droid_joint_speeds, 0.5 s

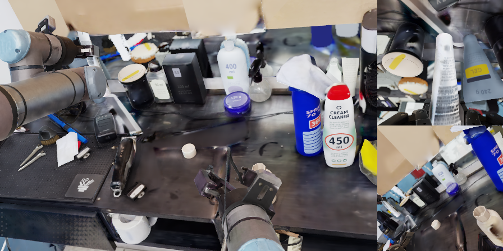R joints 119 -52 114 -219 -76 -141, 534 220 157, 66 65 -38, 31 -70 -64, 87. L joints 117 -47 78 -171 -98 5, 751 801 201, 75 23 -62, -31 95 -3, 42. Camera 87 -176 844, 53 54 -66, 54 -81 -23

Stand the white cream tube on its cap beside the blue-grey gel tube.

[-0.04, 0.01, 0.04, 0.03, -0.01, -0.48, 0.01, 0.00, 0.10, -0.02, -0.17, 0.00, 0.00, 0.97]
